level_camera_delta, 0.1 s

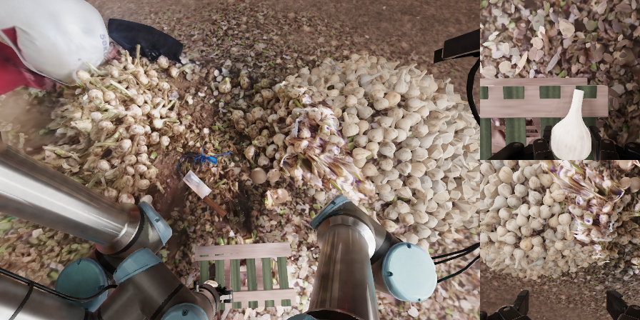R 393 328 312, -2 87 49, -100 0 -5, 88. L -100 727 -138, 0 100 1, -100 0 -4, 45. Camera 893, -2 94 33, 100 2 0

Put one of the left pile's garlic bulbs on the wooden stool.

L500506499499500499510
